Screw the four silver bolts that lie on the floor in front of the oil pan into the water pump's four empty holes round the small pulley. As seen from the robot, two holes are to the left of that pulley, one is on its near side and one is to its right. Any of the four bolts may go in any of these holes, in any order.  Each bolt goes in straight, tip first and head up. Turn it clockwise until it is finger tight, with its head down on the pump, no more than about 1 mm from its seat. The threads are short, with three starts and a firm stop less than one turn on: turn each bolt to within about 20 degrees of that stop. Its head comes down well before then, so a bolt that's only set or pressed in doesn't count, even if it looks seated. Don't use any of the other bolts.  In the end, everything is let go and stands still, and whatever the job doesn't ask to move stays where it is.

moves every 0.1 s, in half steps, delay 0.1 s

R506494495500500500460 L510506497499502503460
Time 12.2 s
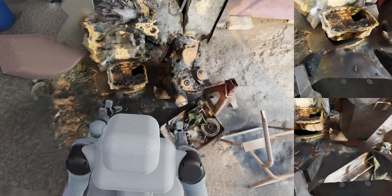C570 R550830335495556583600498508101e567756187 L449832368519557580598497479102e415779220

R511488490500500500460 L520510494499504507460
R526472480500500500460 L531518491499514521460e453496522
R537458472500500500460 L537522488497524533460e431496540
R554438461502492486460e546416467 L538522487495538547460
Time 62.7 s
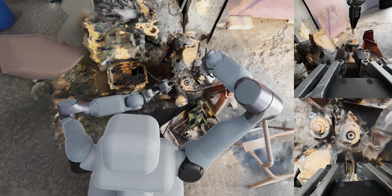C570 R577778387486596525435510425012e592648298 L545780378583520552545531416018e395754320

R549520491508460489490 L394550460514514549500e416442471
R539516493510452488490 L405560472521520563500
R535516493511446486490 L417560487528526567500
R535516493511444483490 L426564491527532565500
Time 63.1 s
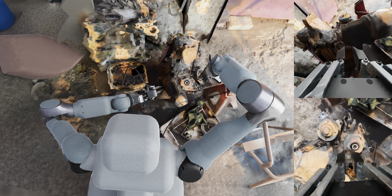C570 R585781385486595527461520410012e593648298 L527791372577544546520552417018e382744317

R535520493511444483490 L426570495524536564500
R533524494511444486490 L424570501524538564500
R529530496510444484490e489506519 L421574504521542563500
R530530498511444483490e487506522 L423574503518546561500
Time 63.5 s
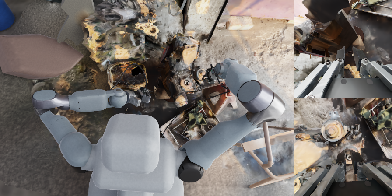C570 R592784385486595529505530405012e594650298 L512806370562570537470564430018e381728324

R523534497511442481490 L423572503513550556500e524448533
R521536498511444481490 L423574503510554555500e531458534
R510538502511446483490 L423574503507556553500
R508538503510448484490 L425572503504558552500
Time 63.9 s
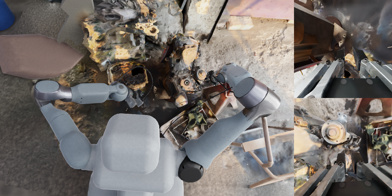C570 R596791385487594532549534420012e591652303 L497822368541588523423547457018e387717331

R501548502507458487490e454516560 L422574506501558549500
R499556507504468491490e384520607 L424574505497560547500
R501560502498482492490 L422578506492562542500
R506558499497496495490 L426584504490566537500e559518528
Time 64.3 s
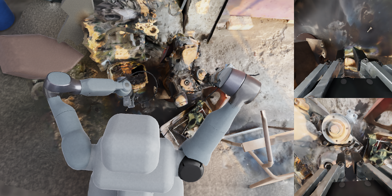C570 R596800387485593533572533439012e581656315 L483837367516598509401516499018e398713339

R500538504e465530541 L428600508494564528500e547538517
R494524505e454522537 L434616502494562519500
R502512499 L444626495494544510500
R504506495 L454628499497524504500
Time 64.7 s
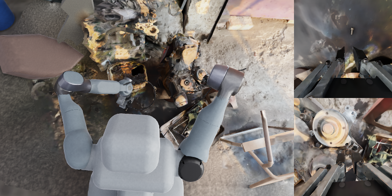C570 R596807388486593533573532439012e573661324 L471858368501600501410501544018e409719343

L467612497499510503500
Re477504512 L480592497
Re473504514 L493560504e531534500
L493540504e525518501
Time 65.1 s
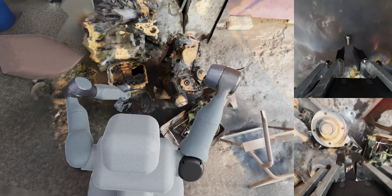C570 R596807388486593533572532439012e572662325 L466878367500600500414500551018e414731342

L496516505
L498506501
hold
hold
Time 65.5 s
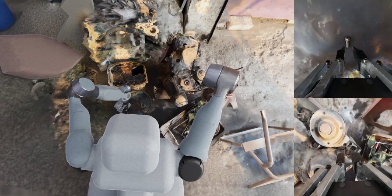C570 R596807388487594533572532439012e571662325 L465882367500600500414500551018e417733342

hold
hold
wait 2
R498502501 L500506500
R499506503 L500512500500498500500
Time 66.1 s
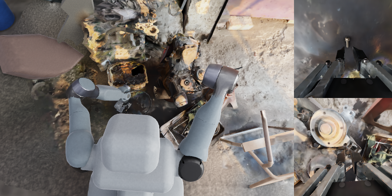C570 R596807388486594533572532439012e570662326 L465882367500600500414500551018e417734342

R497508504 L503526501500492500500
R498510505 L503536501500488500500
R498508505 L501536502500492500500
R498506505e489508510 L497530504
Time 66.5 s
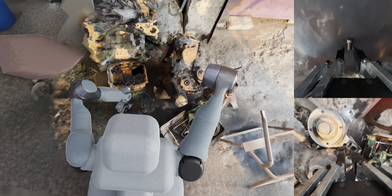C570 R596809388486594532572532439012e570664327 L466887367500600500411500546018e419738341

R498506505e488508508 L498520505
R501508502 L499512503
R501506502 L498506501
R500506504 L500506500
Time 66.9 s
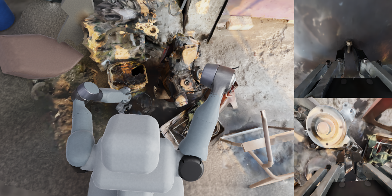C570 R595811388486594532572532439012e569665328 L466891367500600500411500545018e421741340

R500506504 L500504500500500500483
R497506504 L500502500500500500483
R499502503 L498500501500500500490
R499500503
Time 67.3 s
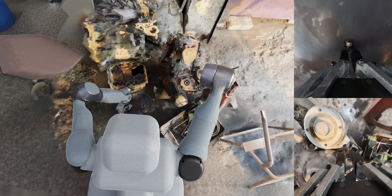C570 R595812388486594532572532439012e569666328 L466891367500600500411500545006e421741340

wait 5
R499504503 L500488500
R500510504 L499476498
R500512504 L500444500
R500512504 L506420499
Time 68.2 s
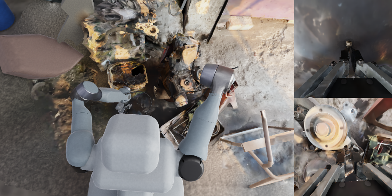C570 R595813389486593533573532439012e569667329 L465888367500600500411500545006e419738341

R499510503496528509490 L519388502501494497496
R498508501491554518490 L527368495501486497496
R498504501491560522490 L544362498504466487496
R498502501491560522490e554494474 L558364499509448478496
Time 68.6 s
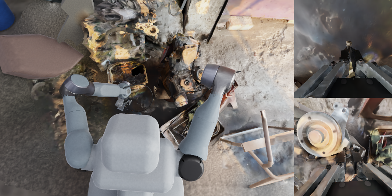C570 R595814390487594533551534421012e571668328 L467866368501600502406500535006e410724342

R498502501491560522490e561494469 L561378496510438468496
R496502502491562522490 L571388493510436459496
R498502501492562520490 L570400491506436454496e411510445
R498502501492560520490 L580402493504436451496e423524443
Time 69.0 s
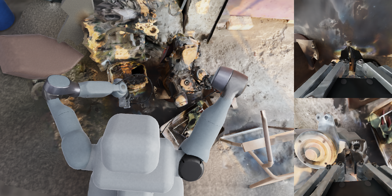C570 R595815390487594533505533406012e580667324 L479842370522597515403523490006e393717335

R498502501491560522490 L586408492498438447496
R498500501491562522490 L590410492494442445496
R500500500491562522490 L584414497490444442496
R500498500491560522490 L585414495488448441496
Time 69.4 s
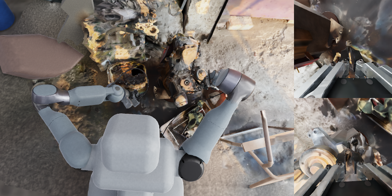C570 R595815390487594533458524413012e586668321 L496823371547583529433555450006e381724325

R500500500491560522490 L581416496482450439496
R498500501493560522490 L583414496479454437496e488576455
R500500500493562522490 L579416500476456436496e497582454
R500502500490562521490e517506489 L582416498472460433496
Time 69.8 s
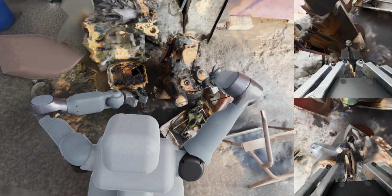C570 R595815390487593533420510440012e592669317 L512805372567562541485566426006e377736317

R500502500490560521490e516506492 L583416500472468433496
R500502500491560522490 L583416500472472431496
R497502499491562522490 L577430505477480442496
R497502499491562522490 L572446508483488453496
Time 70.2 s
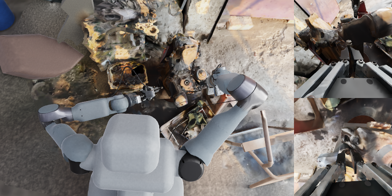C570 R595815390487594533402492482013e596670314 L529788373580535549531546417006e381751311

R497502499493560522490 L549464513489492470496
R497502499493560522490 L531482509494496483496e528534493
R497502499495534512490 L514492506498498492496e514520493
R496502497497508504490 L507496501
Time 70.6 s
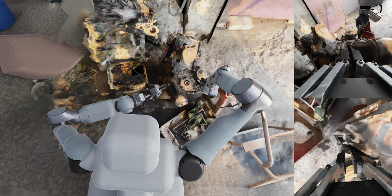C570 R595815391487593533405478524013e601672311 L538782374583523551543533416006e388760309

R498502496
R498502496
R496502497
R496502497
R499502498
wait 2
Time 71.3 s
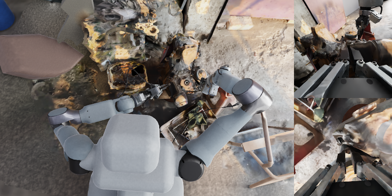C570 R595815391487594533406478526012e601672311 L538782375583522551543532416006e389761309

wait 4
R499502498500500500514 L503498501
R501500497 L505496502499500498496
L517492507497500495496
R497498499500500500495 L525488510498498492496
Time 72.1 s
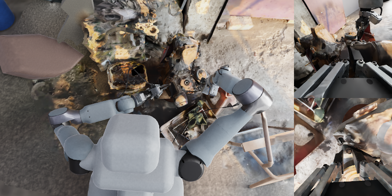C570 R595815390487594533406478527022e601672311 L540781375584521551543531416006e390761310

R496488497500498500492 L537486515498498492496
R499480494500498500494 L545486517498500492496
R511452490502500499504 L557486527
R516434483502500499505 L563488535503498496496
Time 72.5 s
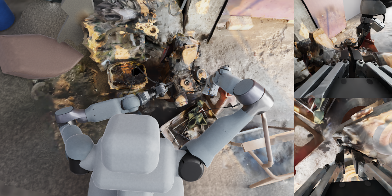C570 R595811388486594532406477526017e601668308 L550777378585516551545527415006e399765313

R511410478503478492500 L567494540
R505394475504456482500 L567504542
R483388484507438478500 L557508541
R464394491506426477500 L547514534e555508515
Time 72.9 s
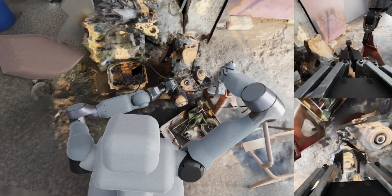C570 R594792383486594530401487497020e599656299 L564776385585514551546528416006e412767319

R446406501506422477500e441430485 L535514529e543508509
R435412509508422476500e430434495 L528512524
R428420512507424478500 L516510519
R425424516506428481500 L511504512
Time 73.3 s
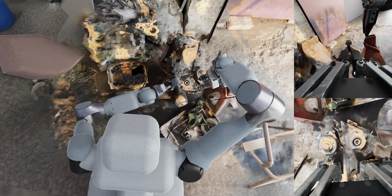C570 R583777383486596526414501449020e590645296 L569777389584515551546528416006e419768321

R432452521505456488500 L504502507
R440478524504482495500
R468504516503494496500
R489516513
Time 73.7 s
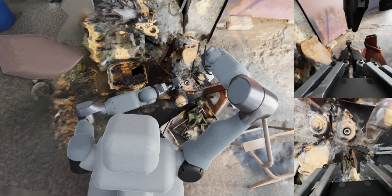C570 R570770386486596524432508427020e583641297 L570778390584515552546528416006e420768321

R499512507
R501502506 Le497492508
R502494508 Le497492508
R502494508
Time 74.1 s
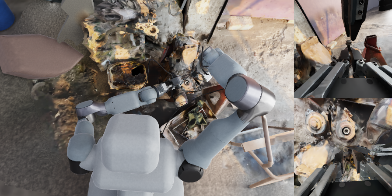C570 R569772386486596524432508427020e582641299 L571777390584515551546528416006e420767322

R502494508
R502494508
R503496505
R502496504
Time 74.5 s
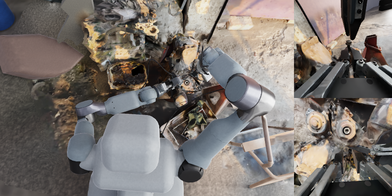C570 R569772387486596524432509427020e582641299 L570778390584515551546528416006e420767322

hold
hold
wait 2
R501506502
R500514504
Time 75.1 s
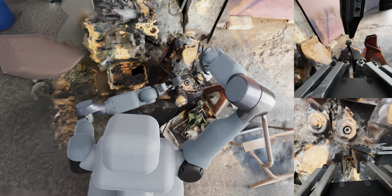C570 R570772387487596525432509427020e582641299 L570778390584515551546528416006e420767322

R499518503
R497518504
R497514504
R496512502
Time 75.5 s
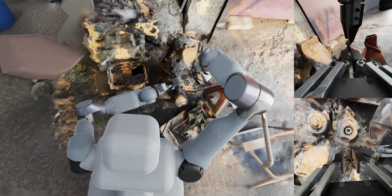C570 R570774388487596525432509427020e582643301 L570778390584515551546528416006e420767322

R496506502
R497504499
hold
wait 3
R497502499498500501480
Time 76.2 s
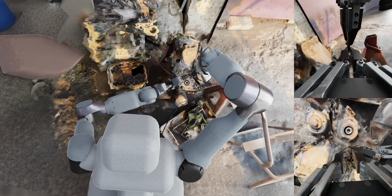C570 R570775388487596525432509427020e582643302 L570778390584515551546528416006e420767322

R497502499498500501480
R501500502500500500488
R503498501500500500489
R503498501500500500489
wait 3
L502500499498500501514
L502500499498500501514
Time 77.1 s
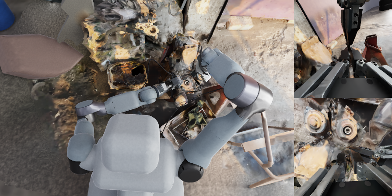C570 R569776388486596524432509427012e582643302 L570778390584515552546528416006e420767322

L502500499501500502511
hold
hold
hold
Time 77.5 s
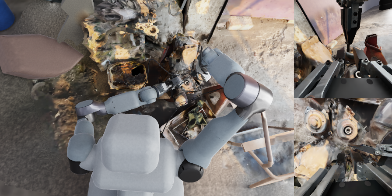C570 R569775388486596524432509427012e582643302 L570778390584516552546528416018e420767322

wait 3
L491500496
L484498490
R507502501 L460496480
R515504503 L446492469
R535508507 L423486454
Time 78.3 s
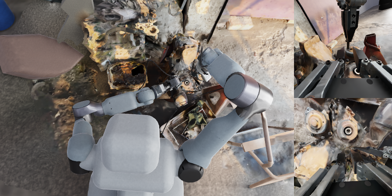C570 R570776388486596524432509427012e583644302 L565777387584516552546529416018e414766320

R551512512 L411480440
R574516516504490498490 L405480437
R586518519506478495490 L407476433
R587518516509460491490 L421480446
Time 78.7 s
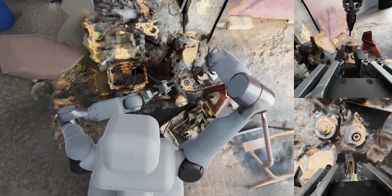C570 R581778390486596525437511423012e586647303 L547774376584516552546529416018e397764313

R576516517511444487490 L436482454e435486448
R575514515513440486490 L459486469e459492460
R575514515515438486490 L474492480
R575520515515438486490e511530521 L488494490
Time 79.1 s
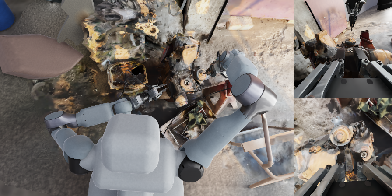C570 R599782393483595527481524405012e591654305 L535772368584516552546529416018e385761304

R573526519514438484490e515538524 L495498498
R564542519515440481490
R550550524517442485490
R527570522510456488490
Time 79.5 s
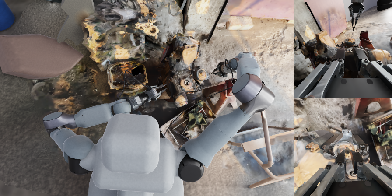C570 R610788397482594530523533409012e595661309 L535771368584516552546529416018e384760303

R516582523507472492490e527574527
R499576521503484496490e525568519
R492564520
R491540518
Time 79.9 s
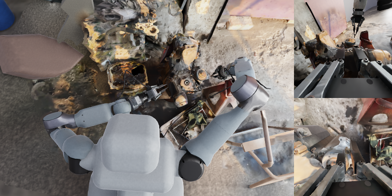C570 R613803400481594529541535416012e598673314 L535771368584516552546529416018e384760303

R494526510
R497510508
R496504506e509508495
R498500505e508504494
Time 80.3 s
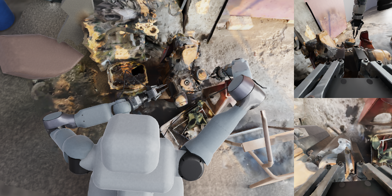C570 R612808401482594530542535416012e598677316 L535771368584516552546529416018e384760303

R497500504
hold
hold
R497506504
R498512505
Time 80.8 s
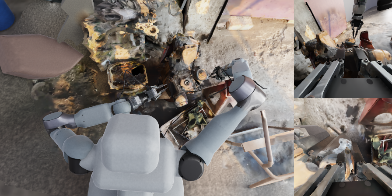C570 R612808402481594530541535416012e599678316 L535771368584516552546529416018e384760303

R498514505
R498512505
R496508506e511512495
R496508506e512512494
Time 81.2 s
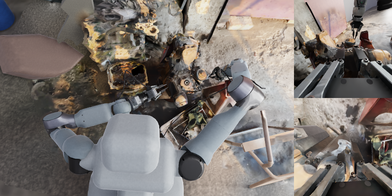C570 R612810402481594530542535416012e599680317 L535771368584516552546529416018e384760303

R497510504
R499510503
R501506502
hold
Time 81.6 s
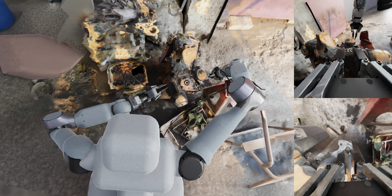C570 R612812403481594530541535416012e600682317 L535771368584516552546529416018e384760303

hold
hold
R497508504
R496514506
R496514505496526509490
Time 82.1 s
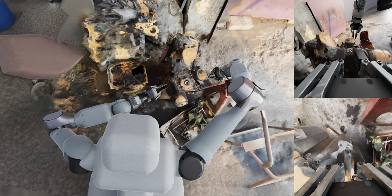C570 R611814404481594530541535416012e600683317 L535771368584516552546529416018e384760303

R498508501490552516490
R498502501489558519490
R498502501489558519490
R497502499488558520490
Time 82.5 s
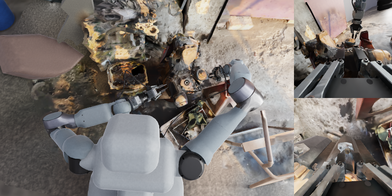C570 R611814404482594530506532405012e601684316 L535771368584516552546529416018e384760303

R497502499488558520490
R498504501489558519490
R496506502489560519490
R496506502489560519490
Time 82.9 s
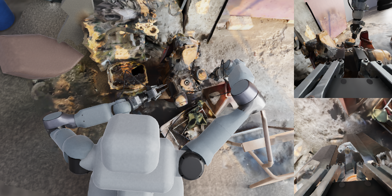C570 R611814404482594530461521410012e604686314 L535771368584516552546529416018e384760303

R496506502489558519490
R496506502489558519490
R496506502489558519490
R498504501489558519490e500506500
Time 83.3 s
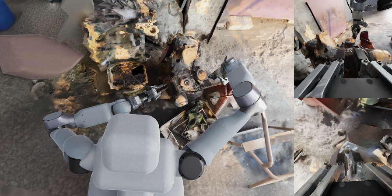C570 R611815404482594530424506435012e606688313 L535771368584516552546529416018e384760303

R498502501489558519490e500504500
R498502501488558520490
R498502501488558520490
R498500501489558519490
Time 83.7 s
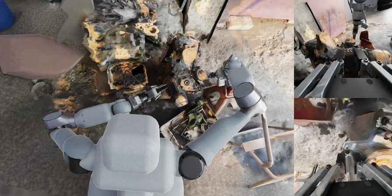C570 R611815404482594530403487480012e607689312 L535771368584516552546529416018e384760303

R497500499489558519490
R497500499489558519490e494496505
R498500501489558519490e488490511
R500502500487556518490
